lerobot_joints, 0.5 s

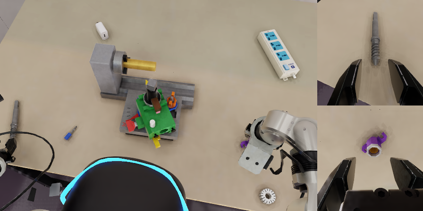R joints -72 -61 57 30 -35 -60 69, 335 -217 87, 22 -10 -97, 28 96 -4, 50. L joints 30 42 39 -9 -56 34 -5, 159 424 40, 73 36 -58, 46 -89 3, 38. Camera 46 -38 710, 44 13 -89, 28 -96 0
{"right_j1.pos": -71.9, "right_j2.pos": -61.4, "right_j3.pos": 56.5, "right_j4.pos": 29.9, "right_j5.pos": -34.5, "right_j6.pos": -60.2, "right_j7.pos": 68.7, "right_grip.pos": 61, "left_j1.pos": 30.1, "left_j2.pos": 41.6, "left_j3.pos": 39.3, "left_j4.pos": -9.3, "left_j5.pos": -56.2, "left_j6.pos": 34.3, "left_j7.pos": -4.6, "left_grip.pos": 47}

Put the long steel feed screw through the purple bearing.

{"right_j1.pos": -67.9, "right_j2.pos": -55.6, "right_j3.pos": 57.2, "right_j4.pos": 36.8, "right_j5.pos": -49.6, "right_j6.pos": -57.6, "right_j7.pos": 52.4, "right_grip.pos": 61, "left_j1.pos": 17.1, "left_j2.pos": 40.7, "left_j3.pos": 29.9, "left_j4.pos": 9.1, "left_j5.pos": -45.8, "left_j6.pos": 21.6, "left_j7.pos": -11.9, "left_grip.pos": 46}
